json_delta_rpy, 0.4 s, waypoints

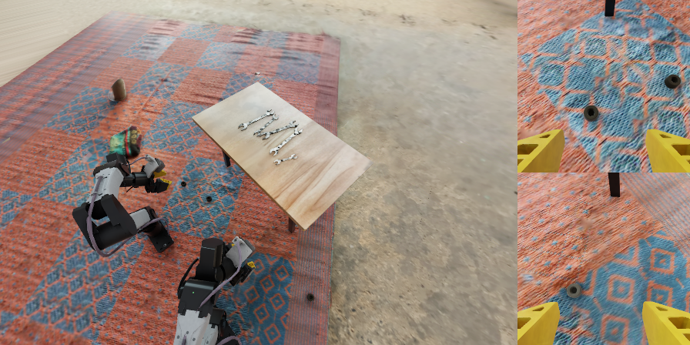R 202 -139 158, 67 0 -74, 4 -100 3, 57. L 158 338 132, 75 -10 -65, -8 -100 6, 57. Camera 148 -276 909, 36 40 -84, 75 -67 0

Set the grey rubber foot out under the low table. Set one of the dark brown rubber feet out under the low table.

{"right": {"position": {"x": -18.8, "y": 46.2, "z": -85.6}, "rotation": {"roll": 1.5, "pitch": -11.9, "yaw": -7.8}}, "left": {"position": {"x": 12.7, "y": 16.8, "z": -81.3}, "rotation": {"roll": 2.0, "pitch": -11.7, "yaw": -5.7}}}
